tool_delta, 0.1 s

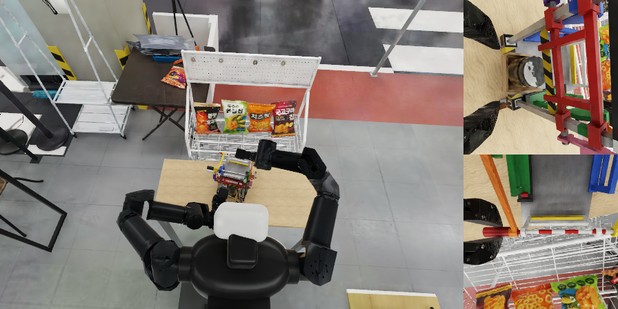R 179 1250 714, 4 90 44, 22 -44 87, 18. L 19 1308 517, 26 71 65, 93 -1 -36, 86. Camera 1408, 2 85 52, 100 -3 0

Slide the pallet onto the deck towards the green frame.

R500500500500500500482 L498499499500500500499
